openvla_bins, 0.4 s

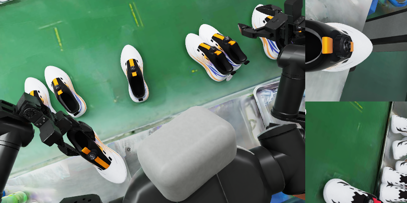R 352 -325 962, -54 -50 67, 75 -65 12, 92. L -231 160 897, 52 60 61, -72 69 -6, 61. Camera 1113, 0 -15 -99

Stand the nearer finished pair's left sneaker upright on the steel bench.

133 143 135 126 132 129 255 128 143 137 127 131 152 58
